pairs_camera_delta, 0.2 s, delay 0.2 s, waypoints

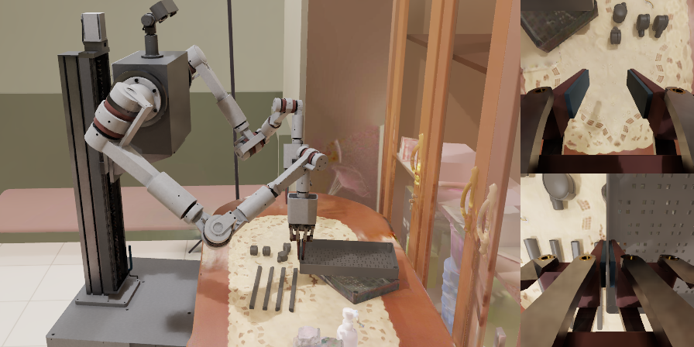R 122 243 1752, 0 94 35, 100 4 -9, 3. L 116 92 1942, -4 100 -2, -99 -4 10, 45. Camera 889, 0 -94 -34

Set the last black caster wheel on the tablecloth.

R: position x=+0 y=+7 z=+3 rotation rx=+0.2 ry=+0.8 rz=+0.2 grip=-3 | L: position x=+0 y=+1 z=+2 rotation rx=-0.1 ry=+0.2 rz=+0.1 grip=+1
